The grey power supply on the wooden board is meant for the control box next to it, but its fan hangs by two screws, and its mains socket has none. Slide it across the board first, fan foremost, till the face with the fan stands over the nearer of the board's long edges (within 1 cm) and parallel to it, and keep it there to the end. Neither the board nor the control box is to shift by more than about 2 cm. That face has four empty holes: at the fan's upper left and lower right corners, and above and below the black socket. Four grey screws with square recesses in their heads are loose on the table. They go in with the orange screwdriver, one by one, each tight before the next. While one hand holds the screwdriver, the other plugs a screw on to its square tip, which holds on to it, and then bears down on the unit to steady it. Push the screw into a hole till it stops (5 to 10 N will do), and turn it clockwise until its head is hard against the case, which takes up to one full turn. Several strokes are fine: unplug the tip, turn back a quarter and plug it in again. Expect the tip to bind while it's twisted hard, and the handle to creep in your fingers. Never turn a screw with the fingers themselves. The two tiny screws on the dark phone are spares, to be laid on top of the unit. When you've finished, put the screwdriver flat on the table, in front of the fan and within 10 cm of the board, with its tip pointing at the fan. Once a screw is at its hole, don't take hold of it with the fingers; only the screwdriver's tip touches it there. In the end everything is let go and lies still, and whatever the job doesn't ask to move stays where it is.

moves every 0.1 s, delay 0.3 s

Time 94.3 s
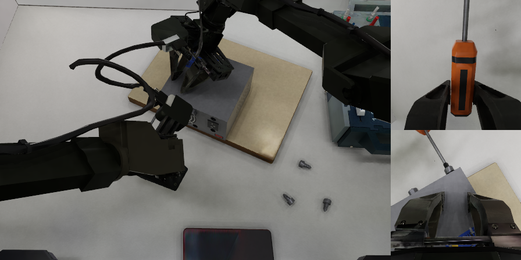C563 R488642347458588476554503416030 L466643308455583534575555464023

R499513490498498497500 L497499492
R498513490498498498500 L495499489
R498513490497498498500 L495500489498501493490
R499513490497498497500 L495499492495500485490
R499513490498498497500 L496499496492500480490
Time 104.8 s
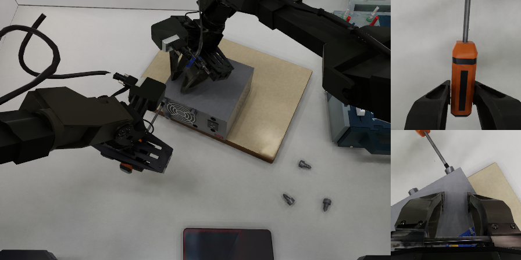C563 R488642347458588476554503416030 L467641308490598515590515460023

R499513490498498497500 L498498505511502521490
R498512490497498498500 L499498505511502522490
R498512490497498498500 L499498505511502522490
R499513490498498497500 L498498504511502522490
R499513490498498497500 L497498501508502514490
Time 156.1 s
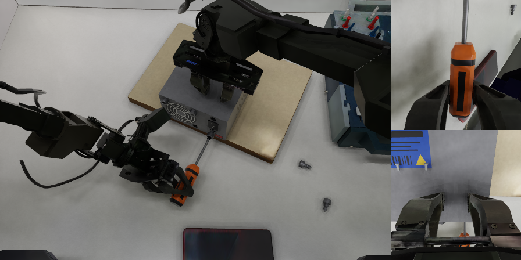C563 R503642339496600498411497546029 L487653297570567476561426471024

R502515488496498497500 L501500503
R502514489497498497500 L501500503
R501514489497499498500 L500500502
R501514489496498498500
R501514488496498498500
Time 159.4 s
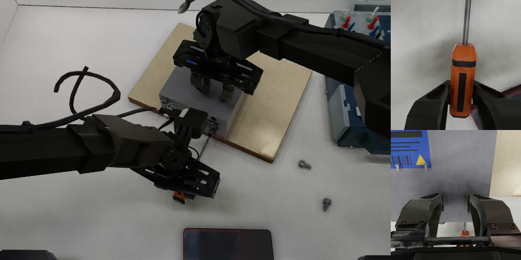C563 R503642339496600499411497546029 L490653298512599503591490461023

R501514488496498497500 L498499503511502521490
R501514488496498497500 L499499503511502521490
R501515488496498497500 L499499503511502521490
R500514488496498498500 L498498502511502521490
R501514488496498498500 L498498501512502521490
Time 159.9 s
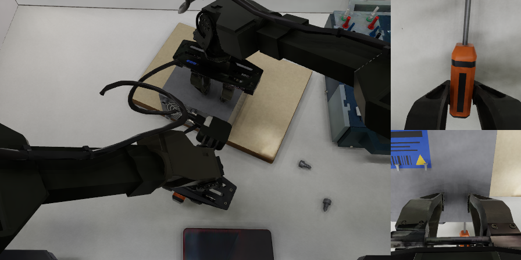C563 R503642339496600499411497546029 L491654298481597518588525460023

R502513489497498498500 L498498501512502521490
R501513489497499498500 L498498501511502521490
R501514488496498497500 L499498501511501521490
R501514488496498497500 L499498500511501521490
R502515488496498497500 L497498496508501514490
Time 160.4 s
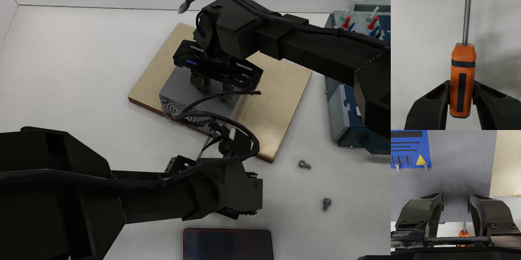C563 R503642339496600499411497546029 L491655298453582531575557465023

R500514488496498498500 L495498492505502507490
R500513488496498498500 L494498489502501502490
R501513488496498498500 L493498487
R501514488496498498500 L494498490
R501514489497498497500 L495497492499502493490
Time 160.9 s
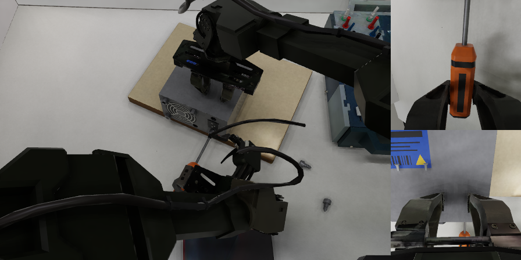C563 R503642339496600499411497546029 L491656297437567539561574472023

R501514488496498497500 L496496493495501486490
R501514488496498497500 L498495495493501481490
R500514488496498498500 L497496498492500480490
R500513488496498498500 L496497501492500480490
R501513489497498498500 L496497501492500479490
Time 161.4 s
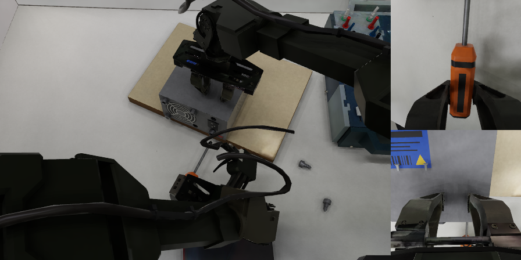C563 R503642339496600499411497546029 L490656292444575536567566467023

R501514489497498497500 L496497501491500479490
R501514488496498497500 L497498500491500480490
R501514488496498497500 L497498500491499480490
R501515487496498497500 L497499499491500480490
R500513488496498498500 L497499499491500480490
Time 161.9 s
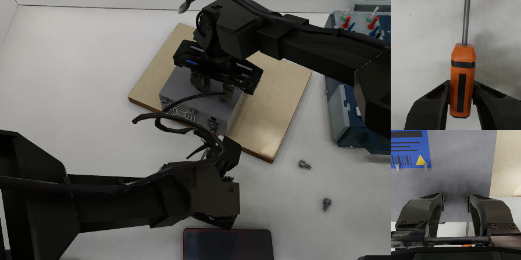C563 R503642339496600499411497546029 L489655292471593523584536459023

R500514488496498498500 L497499498491499479490
R501514488496498498500 L496499498491498479490
R501514489497498497500 L497499498491498480490
R501514488496498497500 L497500498490498480490
R501514488496498497500 L497500497490497480490
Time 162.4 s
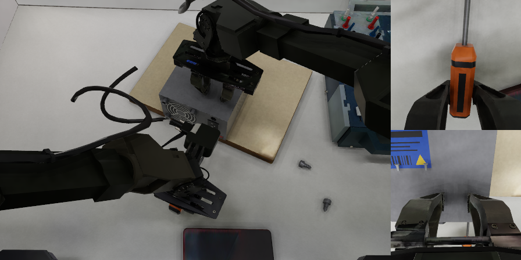C563 R503642339496600499411497546029 L489654293502600508589502455023

R501514488496498498500 L497500498490496480490
R500513488497498498500 L497500497489496480490
R501514489497498497500 L498500497489495480490
R501514488496498497500 L497502495488495480490
R501514488496498497500 L497503493487496481490
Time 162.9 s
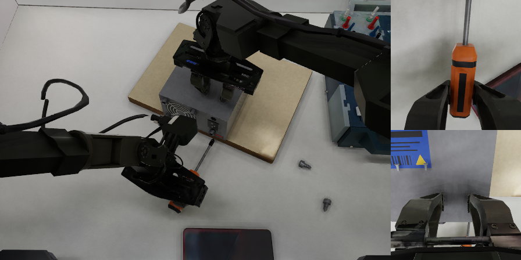C563 R503642339496600499411497546029 L488653294533594494583468455023

R501514488496498498500 L497503493487497481490
R500513488496498498500 L497502492487498481490
R501514488496498497500 L497502491487499481490
R501514488496498497500 L498501494490499488490
R501514488496498498500 L499501497494499495490
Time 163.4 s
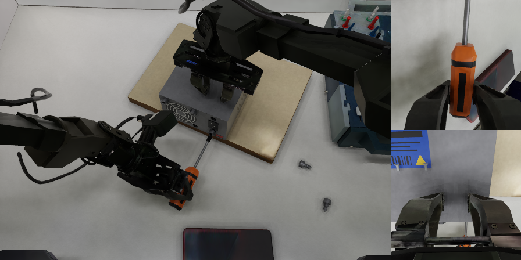C563 R503642339496600499411497546029 L487653295561578482569438464023

R501514488496498498500 L501501499
R501514488496498497500 L502501499
R501514488496498497500 L501501498
R501514489497498497500 L500501496
R500513488497498498500 L499501495
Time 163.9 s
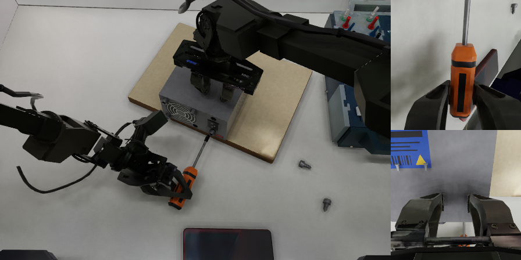C563 R503642339496600499411497546029 L486654296571567477561426472023

R501514488496498498500 L499501494
R501514488496498497500 L499501494
R501515488496498497500 L499501494
R502514489496498497500 L499501495
R500513488497498498500 L499501495
R501514488496498498500 L499501496
R501514488496498497500 L499501496
R501514488496498497500 L499501496
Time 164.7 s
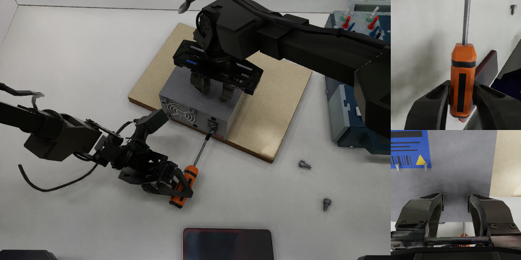C563 R503642339496600499411497546029 L487654297571567477561426472023

R501514489497498497500 L499500496
R500513488497498498500 L499500496
R501514488496498498500 L500500497
R501515488496498497500 L500500497
R501514488496498497500 L500500497
R501514488496498497500 L499501496
R500513488497498498500 L500500497
R500513488496498498500 L499500497
R501515488496498497500 L499500497
R501514488496498497500 L500500497
R501514488496498498500 L500500498
R500513488497498498500 L499500498
R501514488496498497500 L499500497
R501514488496498497500 L500500498
R501514488496498497500 L499499497498501500490
R500513488497498498500 L499499496496502500490
R500513488497498498500 L499499498497502500490
R501515488496498497500
R501514488496498497500 L500500503
R501514488496498497500 L500499504
R501514488496498498500 L500499503
R501514488496498497500 L500499503
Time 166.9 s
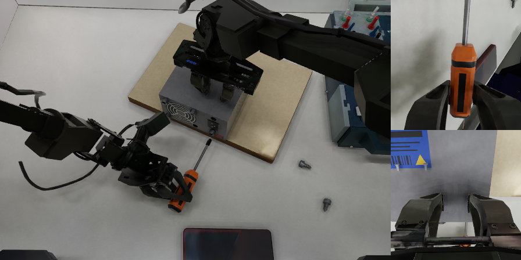C563 R503642339496600499411497546029 L486654295570566472560425473024

R501514488496498497500 L500499503
R501514488496498498500 L500499503
R500513488497498498500 L500499503
R501514488496498497500 L500499504
R501514488496498497500 L500499503
R501514488496498497500 L500499503
R500513488497498498500 L500499503
R500513488496498498500 L500500503
R501514488496498497500 L500499503
R501514488496498497500 L500499503
R501514488496498497500 L500499503
R501513488496498498500 L500500503
R500513488497498498500 L500499506501498499490
R501514488496498497500 L501498509501497499490
R501514488496498497500 L501498509501498499490
R501514488496498497500 L500499506
R501514488496498498500 L500499504
R500514488496498498500 L500500501
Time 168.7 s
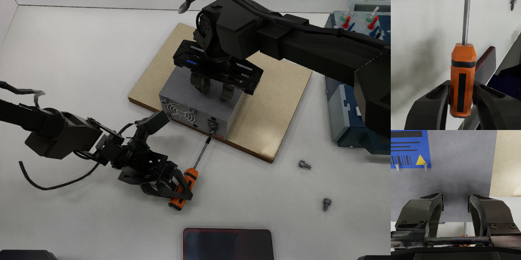C563 R503642339496600499411497546029 L487653296571565473560424474024

R501514488496498497500 L499501499501501500490
R501514488496498497500 L499501499
R501514489497498497500
R500513488497498498500
R501514488496498498500
R501515488496498497500
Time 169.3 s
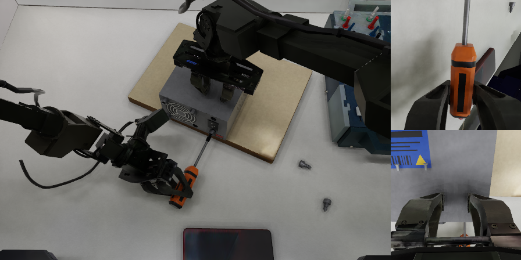C563 R503642339496600499411497546029 L487653297571565473560424474024

R501514488496498497500
R501514488496498497500
R501513489496498498500
R500513488496498498500
R501514489497498497500
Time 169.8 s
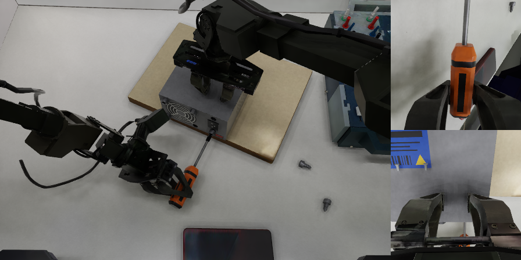C563 R503642339496600499411497546029 L487653297571565474559424473024

R501514488496498497500
R501514488496498498500
R500514488496498498500
R501514488496498497500 L501499501
R501514488496498497500 L501499501
R501514489497498497500 L502499502
R500513488497498498500 L502500503
R501514488496498498500 L502499505
R501514488496498497500 L503499505
R501515488496498497500 L504499507
R501514488496498497500 L504499508
R501513488496498498500 L503499507
R500513488496498498500 L503499506
R501514488496498497500 L503499505
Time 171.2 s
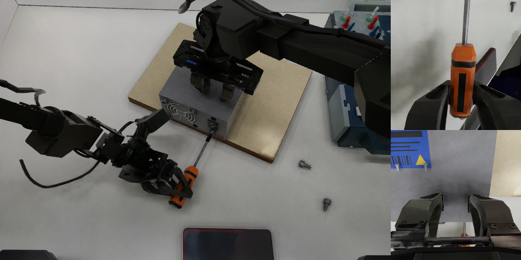C563 R503642339496600499411497546029 L487654297571565473560424473024

R501514489497498497500 L503498504
R501514489497498497500 L502499504
R501514488496498498500 L503498504
R501514488496498497500 L503498504
R501514488496498497500 L502499504
R501514488496498497500 L502499504
R500513488496498498500 L502499504
R500513488496498498500 L503499504
R501514489497498497500 L503499504
R501514489497498497500 L502498503
R501514488496498498500 L502498503
R501514488496498497500 L502498503
R501515488496498497500 L502499503
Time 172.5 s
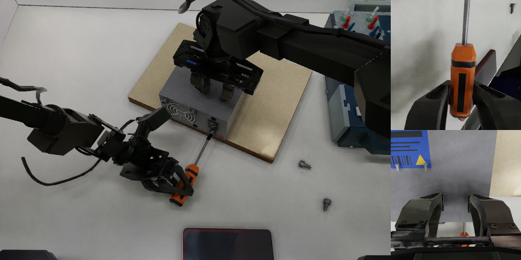C563 R503642339496600499411497546029 L487654298571565473560424473024

R501514488496498497500 L502499503
R501514488496498498500 L502499503
R500513488496498498500 L502499503
R501514488496498497500 L502499503
R501514489497498497500 L502499502
R501514488496498498500 L501499502
R501514488496498498500
R501514488496498497500
R501514488496498497500
R501514489497498497500
R500513488497498498500
R501514488496498498500
R501514488496498498500
R501514488496498497500 L501499502
R501514488496498497500 L501499504
R501514488496498497500 L502499505
R500513488497498498500 L502500505
R500513488497498498500 L501501503503500507490
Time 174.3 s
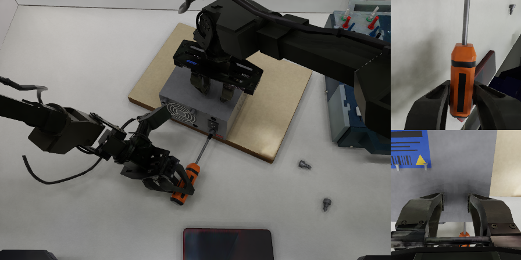C563 R503642339496600499411497546029 L487653298571565473560424473023

R501515488496498497500 L500501502507500514490
R501514488496498497500 L500500502510500519490
R501514488496498497500 L499501502511500520490
R500514488496498498500 L498500502512500520490
R500513488496498498500 L498500503512501520490
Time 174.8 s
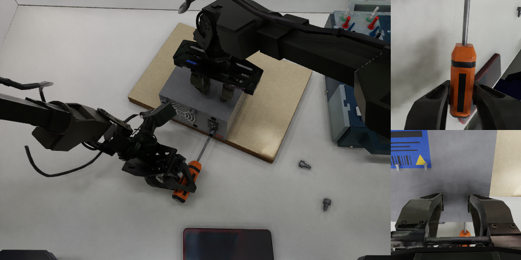C563 R503642339496600499411497546029 L488653299564573476567432470024

R501513488497498497500 L498500503512501520490
R501514488496498497500 L497500503512502521490
R501514488496498498500 L497500504512502521490
R501514488496498498500 L497500504512503521490
R501514488496498497500 L497500504512503520490
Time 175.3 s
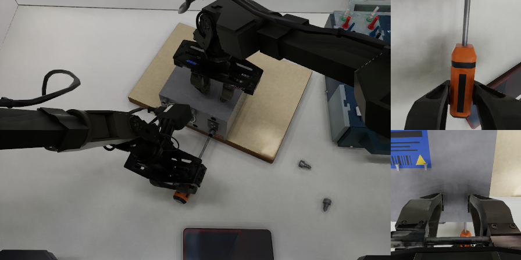C563 R503642339496600499411497546029 L490653299538592488585461464024

R501515488496498497500 L497500504512504520490
R501514489497498497500 L497500504512504521490
R501513488496498498500 L498500504512503521490
R501514488496498498500 L498500505511502521490
R501514488496498497500 L499500505511502521490
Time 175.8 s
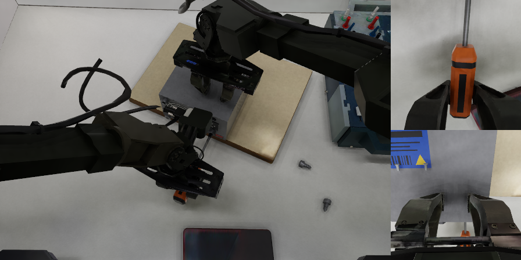C563 R503642339496600499411497546029 L490653298507600503592495460024

R501514488496498497500 L499499505511502521490
R501514488496498497500 L499499504511502521490
R501513489497499498500 L499499504511501520490
R500513488496498498500 L499499504511501520490
R501515488496498497500 L498499504511501521490
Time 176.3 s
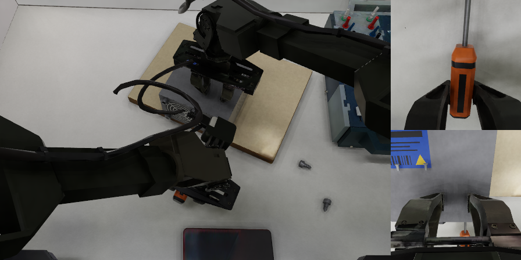C563 R503642339496600499411497546029 L491654298475595518587530461024

R501514488496498497500 L499499503511501521490
R501514488496498497500 L499498503511501521490
R500513488497498498500 L499498504511501521490
R500513488496498498500 L498499499507501513490
R501515488496498497500 L496498495504501506490
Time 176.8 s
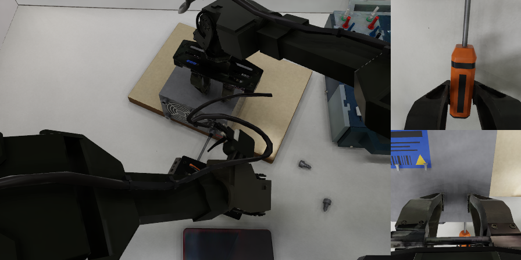C563 R503642339496600499411497546029 L492655298448579531572561467024

R501514488496498497500 L495499491
R501514488496498497500 L493499488
R500513488496498498500 L494500487497501494490
R500513488496498498500 L495499489494500486490
R501514489497498497500 L498497495492500480490
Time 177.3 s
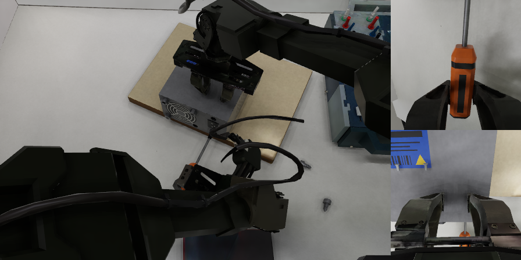C563 R503642339496600499411497546029 L491656296437568537562573471024

R501514489497498497500 L498496499491500479490
R501514488496498498500 L497497503491499479490
R501514488496498497500 L497498502491499480490
R501514488496498497500 L497498502491500480490
R501514488496498497500 L497498501491500479490
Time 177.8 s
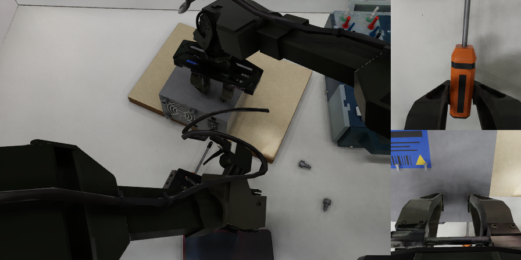C563 R503642339496600499411497546029 L490656292455584529577553464024

R501514488496498498500 L498499501491499479490
R500513488496498498500 L498499500491499479490
R501514488496498497500 L498499500491499480490
R501514488496498497500 L498499500491499479490
R501514488496498497500 L498500500490498479490
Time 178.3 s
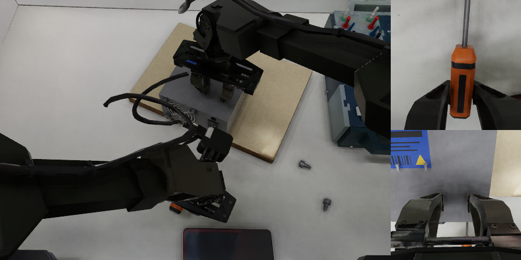C563 R503642339496600499411497546029 L490654293484598515588521458024

R500513488497498498500 L498500500490497479490
R501513489497498498500 L498500500490497479490
R501514488496498497500 L498500500491497479490
R502514488496499497500 L498499500490496480490
R501514488496498497500 L499499500490495480490
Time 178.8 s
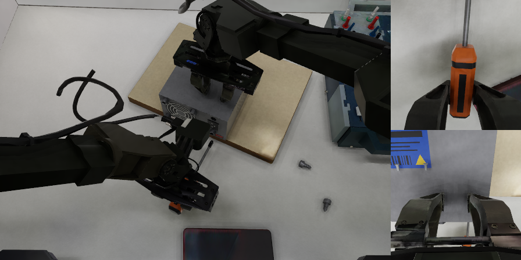C563 R503642339496600499411497546029 L489654293515599499589486456024

R500514488496498498500 L499500499489495480490
R500514488496498498500 L498502498488495480490
R501514489497498497500 L497502497488496481490
R501514488496498497500 L497502496488497481490
R501514488496498497500 L498502495488498480490
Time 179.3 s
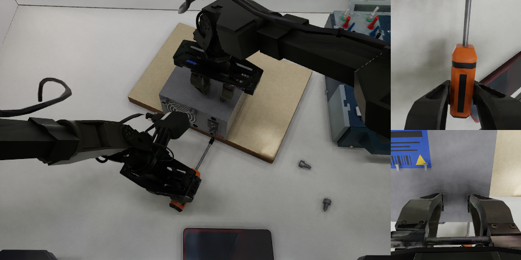C563 R503642339496600499411497546029 L488653295545588486579453459024

R500514488496498498500 L497502496488498480490
R500513488496498498500 L498502498491498487490
R501513489497498498500 L500501501495499494490
R501514489497498497500 L502500504
R501515488496498497500 L502501504
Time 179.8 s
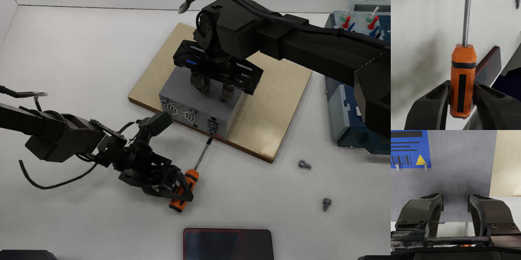C563 R503642339496600499411497546029 L487654295569568475562427471024

R501514488496498497500
R501514488496498498500
R501513489496498498500
R501514488496498497500
R501514489497498497500
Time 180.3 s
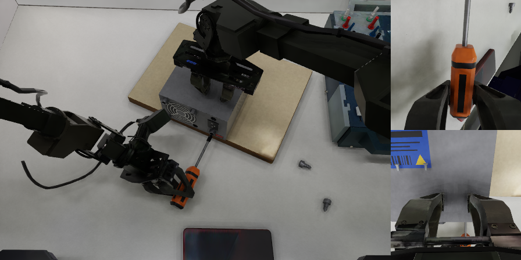C563 R503642339496600499411497546029 L487654297571565474559424473024

R500513488497498498500
R501514488496498498500
R501514488496498497500
R501515488496498497500
R501514488496499497500
R501514488496498498500
R500513488496498498500
R501514488496498497500
R501514489497498497500 L498499501499500500490
R501514489497498497500 L498497502498501499490
R501514488496498498500 L498497503
R501514488496498497500 L499499502
R501514488496498497500
R501514488496498497500
R501513488496498498500
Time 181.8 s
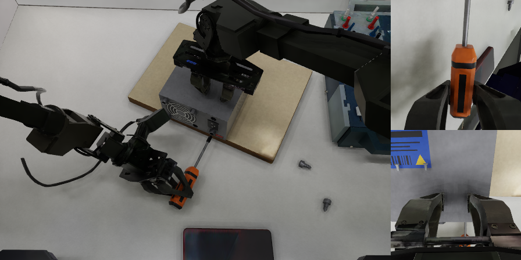C563 R503642339496600499411497546029 L487653297572564471558423474024

R500513488496498498500
R501514488496498497500
R501514489497498497500
R502514489496498497500
R501514488496498498500
R500514488496498498500
R501514489497498497500
R501514488496498497500
R501514488496498497500
R500514488496498498500
R500513488496498498500 L500500502
R501513488497498497500 L501500502
R501514488496498497500 L501500503
R501514488496498498500 L501500503
R500514488496498498500 L502500503
R501514488496498497500 L502500504
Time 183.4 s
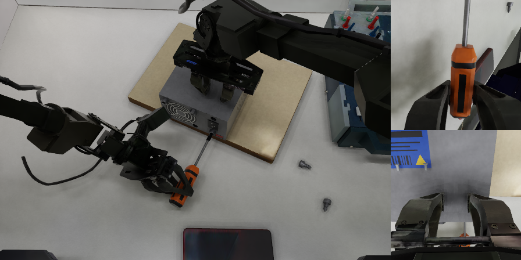C563 R503642339496600499411497546029 L487653298572564472558423474024

R501514488496498497500 L501500502
R501514488496498498500
R501513488496498498500
R501514488496498497500
R501514488496498497500
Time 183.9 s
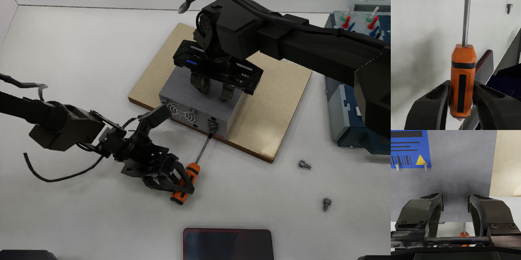C563 R503642339496600499411497546029 L487653299572564471558423474024

R501514488496498497500
R500513488497498498500
R500513488497498498500
R501514489496498497500
R501514488496498497500
R501514488496498497500
R500513488496498498500
R500513488496498498500
R501514488496498497500
R501514488496498497500 L501500502
R501514488496498498500 L502500503
R500513488497498498500 L502501504
R501514488496498497500 L502500504
R502515488496498497500 L501500502504500507490
R501514488496498497500 L500500501508500515490
R501514488496498497500 L500500501510500520490
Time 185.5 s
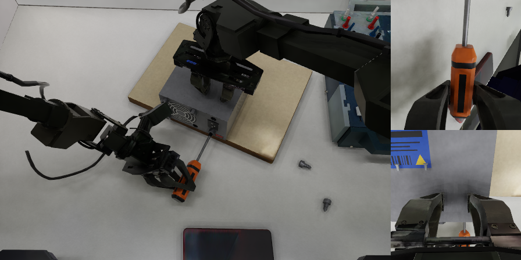C563 R503642339496600499411497546029 L488653300572564472558423474024

R501514488496498498500 L499500501512500521490
R500513488496498498500 L498500501512500521490
R501514488496498497500 L498499502513500521490
R501514488496498497500 L498499502513501521490
R501514489497498497500 L497499503513502521490
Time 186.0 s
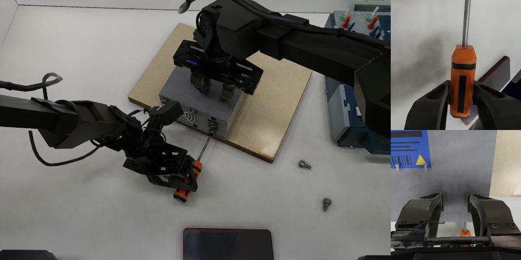C563 R503642339496600499411497546029 L489653300554581479574442468024

R500513488497498498500 L497499504513503521490
R501514488496498498500 L497499504513503521490
R501514488496498497500 L497499504513503521490
R501515488496498497500 L497499504512504522490
R501514488496498497500 L497499504512504522490
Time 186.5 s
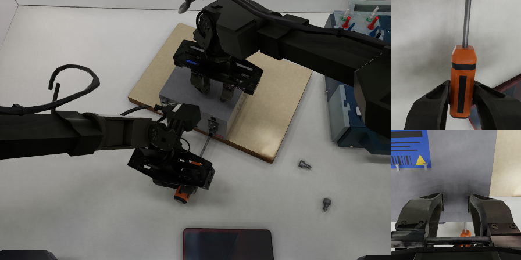C563 R503642339496600499411497546029 L490653299525597493589474463024

R501514488496498497500 L498499504512503522490
R500513488496498498500 L498499504512503522490
R500513488496498498500 L498499504512503522490
R501514489497498497500 L499499504512503521490
R501514488496498497500 L499499503511502521490
